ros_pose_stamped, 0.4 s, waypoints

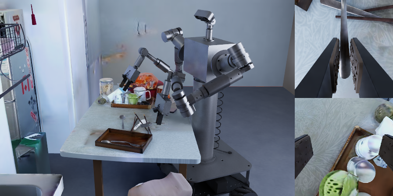R 372 -440 154, 56 0 -83, 1 -100 0, 78. L 290 44 73, 21 -2 -98, -8 -100 0, 11. Camera 936 1614 847, -32 -88 -34, -94 34 0
right_pose: {position: {x: 0.3720, y: -0.4402, z: 0.1541}, orientation: {x: -0.955, y: -0.006, z: -0.296, w: 0.001}}
right_gripper: {position: 0.0779}
left_pose: {position: {x: 0.2899, y: 0.0441, z: 0.0729}, orientation: {x: 0.994, y: -0.040, z: 0.105, w: 0.006}}
left_gripper: {position: 0.0111}

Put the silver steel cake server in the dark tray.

left_pose: {position: {x: 0.4109, y: 0.1073, z: 0.0672}, orientation: {x: 0.962, y: -0.259, z: 0.085, w: 0.023}}
left_gripper: {position: 0.0044}
